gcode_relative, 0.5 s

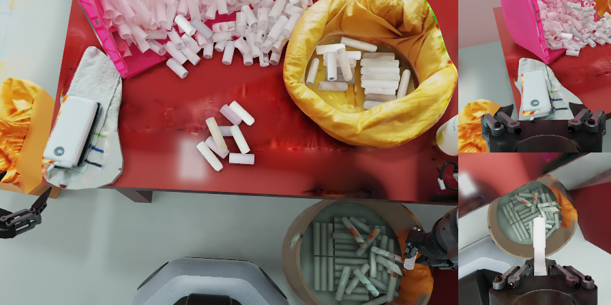R 206 -404 72, -16 -4 -99, -42 -90 10, 19. L 306 329 146, 79 -21 -57, -27 -96 -3, 90. Camera 176 -51 907, 26 1 -97, 5 -100 0

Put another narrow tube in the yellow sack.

T1 G91 G1 X-0.8 Y-0.4 Z1.9 A-0.1 B0.2 C-0.1 S33.9
